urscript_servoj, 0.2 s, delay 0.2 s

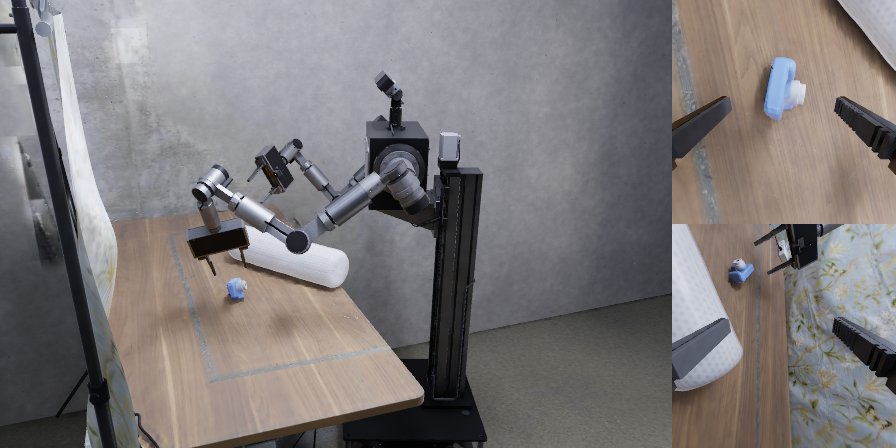R joints 135 -96 -83 -93 54 95 -111, 550 -49 250, 39 86 -32, 44 13 89, 85. L joints -145 -78 108 -69 -56 116 50, 588 312 117, -10 -45 -89, -97 -16 19, 86. Torso joints 641. Base. Head 0 46. Camera 256 1909 841, 1 -94 -34, -100 -1 0
servoj([2.3596, -1.6702, -1.4496, -1.6294, 0.9439, 1.6578, -1.9351]) # right
rq_move(19) # right
servoj([-2.5311, -1.3582, 1.8809, -1.2118, -0.9716, 2.0240, 0.8654]) # left
rq_move(16) # left
set_torso([0.641])
set_base([0.000, 0.000, 0.0000])
set_head([0.0000, 0.7967])

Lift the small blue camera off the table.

servoj([2.3685, -1.6694, -1.4667, -1.5763, 0.9862, 1.6389, -2.0352]) # right
servoj([-2.5580, -1.3623, 1.9032, -1.1277, -0.9756, 2.0169, 0.9441]) # left
rq_move(20) # left
set_base([0.000, 0.000, 0.0005])
